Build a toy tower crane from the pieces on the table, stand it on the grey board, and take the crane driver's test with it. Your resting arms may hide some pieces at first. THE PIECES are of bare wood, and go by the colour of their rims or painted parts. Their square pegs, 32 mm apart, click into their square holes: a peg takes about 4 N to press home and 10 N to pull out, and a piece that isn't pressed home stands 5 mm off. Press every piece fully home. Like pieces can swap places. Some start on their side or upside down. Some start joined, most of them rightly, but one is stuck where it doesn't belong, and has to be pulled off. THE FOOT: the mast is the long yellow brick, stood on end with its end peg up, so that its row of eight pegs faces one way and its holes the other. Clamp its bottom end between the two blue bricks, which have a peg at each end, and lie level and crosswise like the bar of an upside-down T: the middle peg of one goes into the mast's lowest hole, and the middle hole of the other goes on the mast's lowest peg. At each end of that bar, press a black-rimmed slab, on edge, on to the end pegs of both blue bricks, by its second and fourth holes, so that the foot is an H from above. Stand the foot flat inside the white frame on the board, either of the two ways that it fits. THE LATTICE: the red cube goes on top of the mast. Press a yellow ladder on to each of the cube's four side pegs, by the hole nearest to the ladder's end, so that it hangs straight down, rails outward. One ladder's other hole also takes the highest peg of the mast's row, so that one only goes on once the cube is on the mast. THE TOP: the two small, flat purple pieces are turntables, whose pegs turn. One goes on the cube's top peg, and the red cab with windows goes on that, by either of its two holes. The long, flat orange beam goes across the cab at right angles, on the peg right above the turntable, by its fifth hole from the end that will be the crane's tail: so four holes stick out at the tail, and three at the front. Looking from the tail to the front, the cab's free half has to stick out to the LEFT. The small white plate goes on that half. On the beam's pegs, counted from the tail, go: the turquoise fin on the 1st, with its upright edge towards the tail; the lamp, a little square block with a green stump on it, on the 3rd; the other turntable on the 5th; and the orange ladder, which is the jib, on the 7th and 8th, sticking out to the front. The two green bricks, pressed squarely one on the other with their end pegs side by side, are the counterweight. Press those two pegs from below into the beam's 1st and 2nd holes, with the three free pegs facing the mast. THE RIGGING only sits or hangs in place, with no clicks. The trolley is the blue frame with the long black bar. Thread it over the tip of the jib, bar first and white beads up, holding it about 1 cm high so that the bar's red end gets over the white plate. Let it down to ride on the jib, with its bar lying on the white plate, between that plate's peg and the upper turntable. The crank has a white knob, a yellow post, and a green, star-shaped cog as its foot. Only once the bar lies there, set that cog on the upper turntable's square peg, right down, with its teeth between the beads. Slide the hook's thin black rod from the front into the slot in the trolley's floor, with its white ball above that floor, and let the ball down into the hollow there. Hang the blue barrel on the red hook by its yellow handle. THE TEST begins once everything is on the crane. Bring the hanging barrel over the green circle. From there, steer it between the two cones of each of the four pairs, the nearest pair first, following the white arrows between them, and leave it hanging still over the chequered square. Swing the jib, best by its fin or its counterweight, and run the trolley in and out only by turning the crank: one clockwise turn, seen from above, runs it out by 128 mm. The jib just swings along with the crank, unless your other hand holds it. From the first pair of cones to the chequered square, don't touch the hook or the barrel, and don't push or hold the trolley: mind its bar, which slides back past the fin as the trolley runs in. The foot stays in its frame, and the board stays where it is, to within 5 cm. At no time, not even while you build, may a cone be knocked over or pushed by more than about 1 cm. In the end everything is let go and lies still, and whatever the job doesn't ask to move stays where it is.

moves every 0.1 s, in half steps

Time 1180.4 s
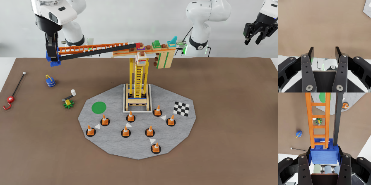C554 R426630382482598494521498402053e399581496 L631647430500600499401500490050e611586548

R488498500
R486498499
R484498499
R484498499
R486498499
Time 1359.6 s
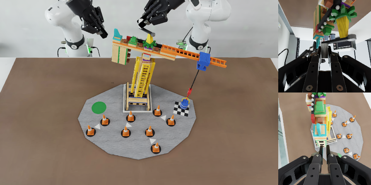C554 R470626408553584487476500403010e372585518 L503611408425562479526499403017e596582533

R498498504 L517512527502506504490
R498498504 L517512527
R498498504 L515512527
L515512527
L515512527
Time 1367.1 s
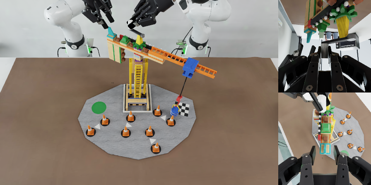C554 R474621416550584477455503411042e372587527 L493612408423561482524501403017e595581527

R488538502494506504500 L504502502
R490534502494506506500 L504502502
R488528502494504506500 L504502502
R488522502494504506500 L504502502
R488516502494504506500 L504502502
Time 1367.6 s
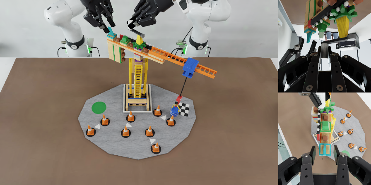C554 R475625416550584477454503411042e372587527 L493612408423561482523501403017e595581527

R488512502494504506500 L504502502
R486510501494504506500 L504502502
R486510503494504506500 L504502502
R486510503494502506500 L504502502
R488508504494502504500 L504502502
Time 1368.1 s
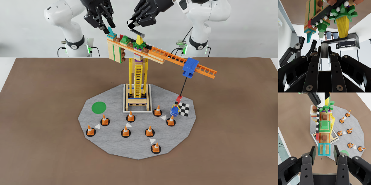C554 R475626416549584476453501412042e372587527 L493612408423561482523501403017e595581527

R488504506 L504502502
R490500506 L504502502
R490498508 L504502502
R494496506 L504502502
R498498504 L504502502
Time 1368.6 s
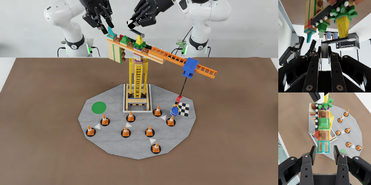C554 R473626416548584474453499412042e371588529 L493612408423561482523501403017e595581527

L504502502
L504502502
L504502502
L504502502
L504502502
L504502502
L504502502
L504502502
L504502502
L504502502
L504500502
L504500502
L504500502
L504500502
L504500502
L504500502
L504500502
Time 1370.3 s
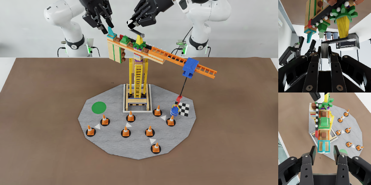C554 R473626416548584474453499412042e371588529 L493612408423561482523501403017e595581528

hold
hold
hold
hold
hold
hold
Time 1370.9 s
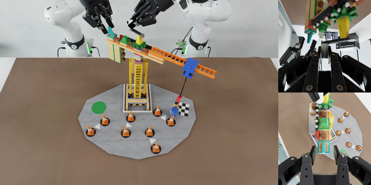C554 R474626416548584474453499412042e371588529 L493612408423561482524500403017e595581528

hold
hold
hold
R498500502502500500483
R498500502502500500483
R498500502502500500474
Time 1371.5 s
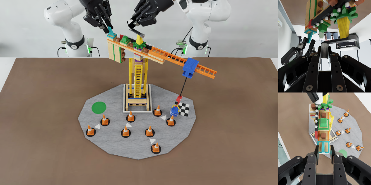C554 R474626416548584474453500412026e371588529 L493613408423561482523500403017e595581528

R500500502502500500488
R500500504502500500485
R500500504502500502494
R500500502500500500493
hold
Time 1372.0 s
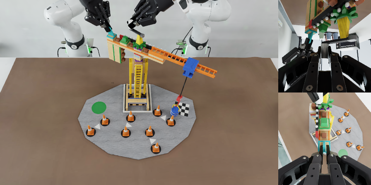C554 R473626416548584474453500412008e371588529 L493613408423561482523500403017e595581528

L502500496
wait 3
L500500496
R500500498 L500498496
R500500496500498500500 L500498496
R498500496500496500500 L500498494
R496500492500494500500 L498498494
R496500490500492500500 L498498494
R494500488500488500500 L498498492
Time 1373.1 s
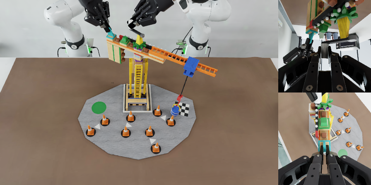C554 R473626416548584474453500412008e371588528 L493613408423561482524501403017e595581528

R497500486500484500500 L496498492
R497500486500482500500 L496498490
R497498486500480500500 L494498488
R497498484502480500500 L494498488
R497498484502478500500 L493498486
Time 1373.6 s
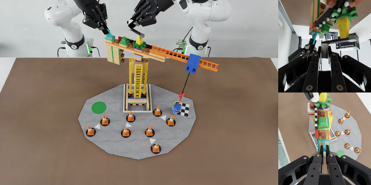C554 R471626413549584478460499408008e370587525 L493613408423561482524501403017e595581528

R499498484502478500500 L493498484
R499496484502478498500 L491498482
R501496486502480498500 L491498482
R501496486502482498500 L489498480
R502496488502484498500 L489498480
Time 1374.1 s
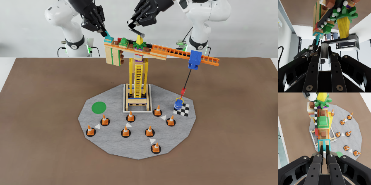C554 R470626410551584482469499405008e371586521 L493613408423562482524500403017e595581528

R502496490502484498500 L489498480
R502496494502486498500 L487498477
R502496494502488498500 L487498477
R502496496502490498500 L487498477
R502496498500490498500 L487498477
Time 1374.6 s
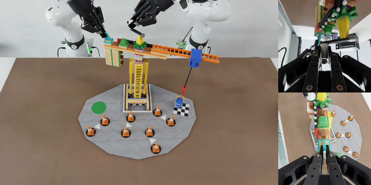C554 R470626408552584485473499404008e371586519 L493613408424562481524500403017e595581528

R504496500500492498500 L487498477
R504496502502492498500 L487498477
R504496502502492498500 L487498477
R502496502502492498500 L487498477
L487498477
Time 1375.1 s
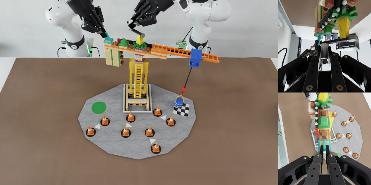C554 R470626408552584486476500403008e372586518 L493613408424562481524500403017e595581528

L487498477
L487498477
L487498477
L487498477
L487498477
L487498477
L491498482
L493498486
L496498490
L500498494
L502498496
L504498498
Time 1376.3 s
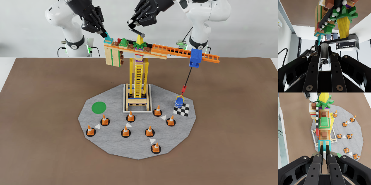C554 R470626408553584488477500403008e372586517 L493613408424562482524500403017e595581528

L504496498500500500514
L502496498500500500506
L502496498498500500506
L500492496
L498486496
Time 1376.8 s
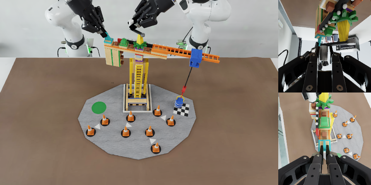C554 R470626408553584488477500403008e372586517 L494614409424563482524501403023e595581528

L498486496
L498486496
L498486496
L498486496
L498488496
L498490496
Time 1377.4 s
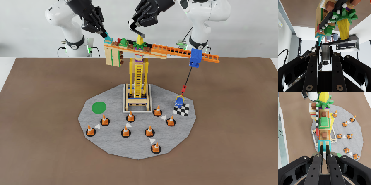C554 R470626408553584488477500403008e372586517 L494613409424563482524500403023e595581529

L496492494
L496494494
L496496496
L496496496
L496498498
L496498498
L496500498502500502494
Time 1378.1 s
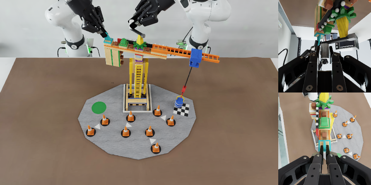C554 R470626408553584488477500403008e372586517 L494612408424562481524499403023e595581529

L496500498502500502494
L496500498502500502494
L496500498
L496500498
L496500498
L496500498
hold
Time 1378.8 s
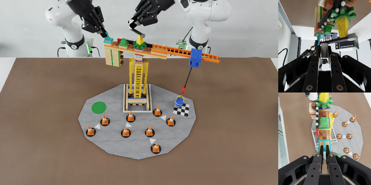C554 R470626408553584488477500403008e372586517 L494612408424562481524500403017e595581529

hold
hold
L498500500500500500495
L498500500500500500495
L498500500500500500495
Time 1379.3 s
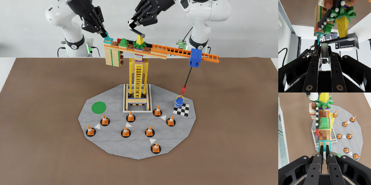C554 R470626408553584488477500403008e372586517 L494612408424562481524500403017e595581528

hold
hold
hold
hold
hold
hold
L500500500500500500490
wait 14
L500500502
hold
hold
L502500504
L502500506
L504500506
L506500508
L508500510
L510500510
L510500512
L510500512
L512502512
L512502512
L512502512
L512502512
L512502512
L512502512
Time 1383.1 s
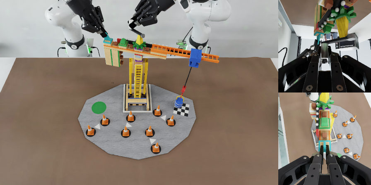C554 R470626408553584488477500403008e372586518 L494612408423561481524501403017e595581529

L510502512
L510502512
L508502510
L504502508
hold
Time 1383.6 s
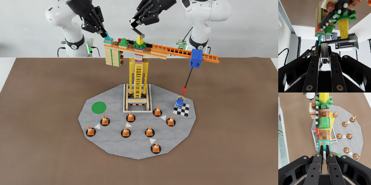C554 R470626408553584488477500403008e372586518 L496612410424562481525500403017e595582531

hold
hold
L496500500
L496500498
L496500498
L496500498
L496500498
L496500498
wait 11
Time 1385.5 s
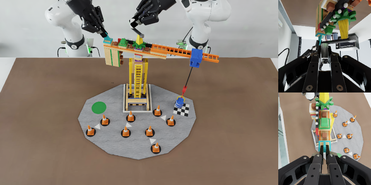C554 R470626408553584488477500403008e372586518 L495612410423562481524500403017e595581530

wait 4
L502500502
L504500504
L508500506
L512500508
L518500513
L523500515
L525500515
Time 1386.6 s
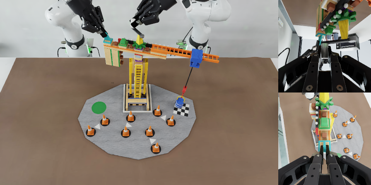C554 R470626408553584488477500403008e372586518 L496612410423561482523501403017e596581530

L529502515
L527502515
L527502515
L525502515
L523502515
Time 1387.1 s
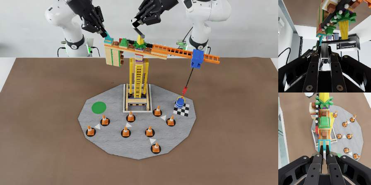C554 R470626408553584488477500403008e372586518 L497612410423562483523502403017e596581530

L521502515
L521502515
L520502513
L514502511
L508500506
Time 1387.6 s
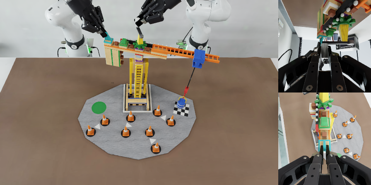C554 R470626408553584488477500403008e372586518 L500612412424562481524500403017e597582534

hold
L496500498
L492500496
L492500496
L492500496
L494500496
L494500496
L494500496
L494500496
L494500496
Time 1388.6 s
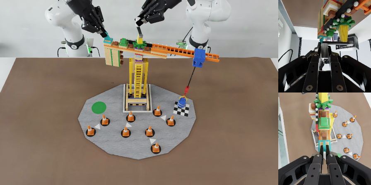C554 R470626408553584487477500403008e372586518 L500612412424562481524500403017e597582535

L496500496
L496500496
L498500496
L498500496
L498498496
L498500496
hold
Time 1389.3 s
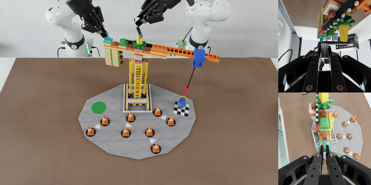C554 R470626408553584487477500403008e372586518 L500612412423562481524500403017e596582534

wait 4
R502500500 L504500500
L506500500
L510500500
L514500501
L518500503
L524500503
L528500503
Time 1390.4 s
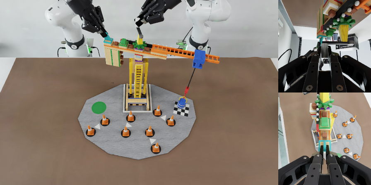C554 R470626408553584487477500403008e372586518 L500612411423561481524501403017e596582534

L532500503
L532500503
L532502503
L528502505
L526502505
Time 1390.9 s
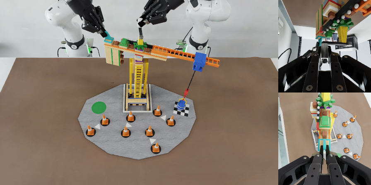C554 R471626408553584487477500403008e372586518 L502612411423561482525502403017e597582534

L524502507
L522502507
L522502507
L522502507
L520502507
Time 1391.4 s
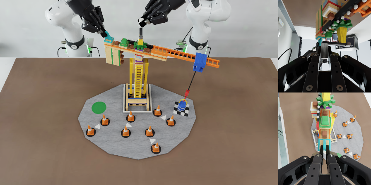C554 R471626408553584487477500403008e372586518 L503612411423561482524502403017e597582534

L516502509
L510502508
L504502508
L502502504
hold
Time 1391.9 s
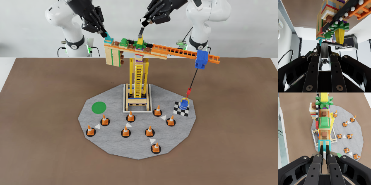C554 R471626408553584487477500403008e372586518 L505612412423562481524500403017e597582536

hold
hold
hold
hold
hold
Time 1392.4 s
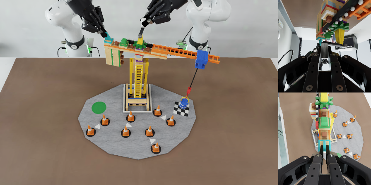C554 R471626408553584487477500403008e372586518 L505612412423562481524500403017e597582536

hold
hold
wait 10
L498500498500500500514
L498498498
L498500498500500500514
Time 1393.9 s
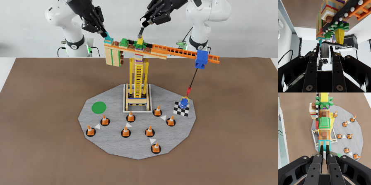C554 R471626408553584487477500403008e372586518 L505612412423562481524500403027e597582536

L498500498500500500506
R500500498500500500512 L498500498500500500516
R500500498500500500512 L498498498500500500516
R500500498500500500511 L498498498500500500515
hold
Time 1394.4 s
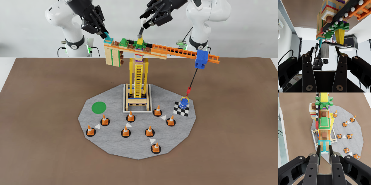C554 R471626408553584487477500403019e372586518 L505612412423562481524500403046e597582536

hold
hold
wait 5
R500498500500500500516
R500500500500500500516
R500500500500500500515
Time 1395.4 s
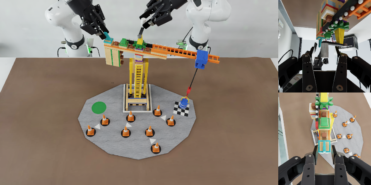C554 R471626408553584487477500403034e372586518 L505612412423561481524500403046e597582536

hold
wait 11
R496494502 L506498502
R492490502 L510494502
R484476503 L526480507
R474464507 L540470512
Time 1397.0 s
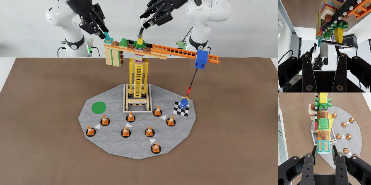C554 R470624407553584487476500403035e372586518 L506611411424562481524500403046e598582536

R461448513 L561456518
R453436518 L575446531
R429434521 L600448546
R411436527 L620452557
R379454529 L641470569
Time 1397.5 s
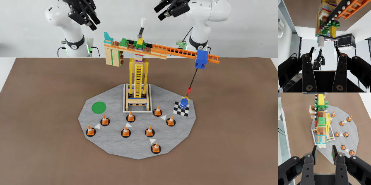C554 R461614407552584487476500403035e370586519 L521602413424562481525500403046e600583540

R357472531 L655486578
R345486532 L663500586
R343494534 L663508590
R377498535498494498500 L661510592496504502500
R411500533498494498500 L657510592496506504500
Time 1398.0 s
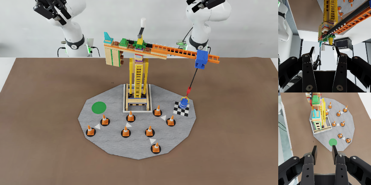C554 R435611409553584487474501404035e362591525 L552600422425563480526502404046e604588552

R451502530498494500500 L651510590496506504500
R477506525498492502500 L645508588496506504500
R489508524498492502500 L609508574496506504500e498526546
R493508522498494502500 L576506563496508504500e495522536
R493506520498494502500 L534508545494508502500
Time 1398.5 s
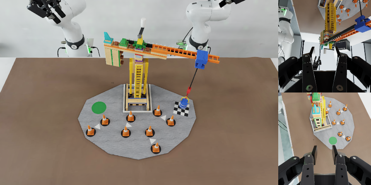C554 R432611410553584487474501403035e360592527 L576600432424562480527502404046e606591558

R493506520498494502500 L511508534494508502500
R493506520498494502500 L497506530496508502500
R495502518 L495506530496508502500
R495500514 L495506530496508502500
R498500510 L495506530496508502500
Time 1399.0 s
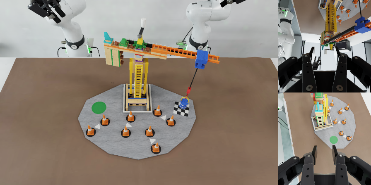C554 R431611412552584488477500403035e360593528 L577601433424562481526502403046e605591559

R498500504 L497504526496506502500
L499502520
L499500514
R502500496 L500500506
R502500496
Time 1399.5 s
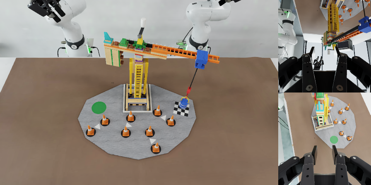C554 R431612413553584488477500403035e359594529 L577602437424562481524500403046e605593562

R502500494 L500498496
R502500494 L500498494
R502500494 L500496494
R502500494 L498496494
R502500494 L498496494
R502500494 L498496494
R502500494 L498496494
R502500494 L498496494
R502500494 L498496494
R500500496 L498496494
R500498496 L498496494
R500498496 L498496494
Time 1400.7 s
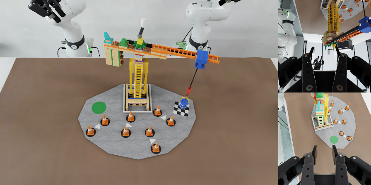C554 R431612412552584488477500403035e359593528 L577602437424562481524500403046e605593562

R500496498 L498496494
L498496496
L498498498
hold
hold
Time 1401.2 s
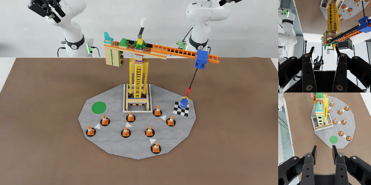C554 R431612412552584487477500403035e359593528 L577601436423562481524500403046e605592561

hold
hold
hold
hold
hold
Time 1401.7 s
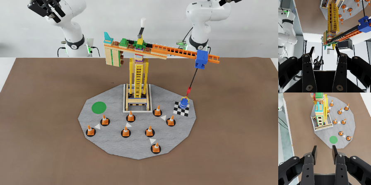C554 R431611412552584487477500403035e359593528 L577601436423561481524500403046e605592561

hold
hold
hold
hold
hold
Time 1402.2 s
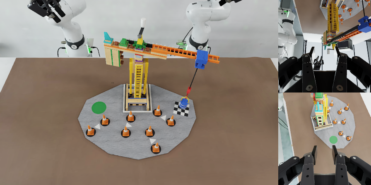C554 R431611412552584487477500403035e360593528 L577601436423561481524500403046e605592561

hold
hold
hold
